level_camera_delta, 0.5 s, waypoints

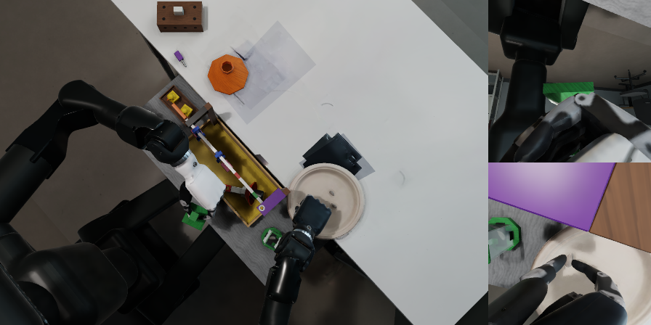R 157 1059 -18, -8 99 10, 48 -5 88, 6, tips -9 92 176, -14 122 186, -23 87 125, -40 84 125, -57 84 116. L -120 934 -42, -34 60 -72, 90 -2 -44, 16, tips 21 100 168, 22 143 173, 26 104 118, 46 107 114, 62 108 107. Camera 1102, 0 100 10, 100 0 0

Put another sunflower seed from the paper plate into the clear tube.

R436486406491480494495t500500500i500501500 L500500500500500500484t500500500i500500500
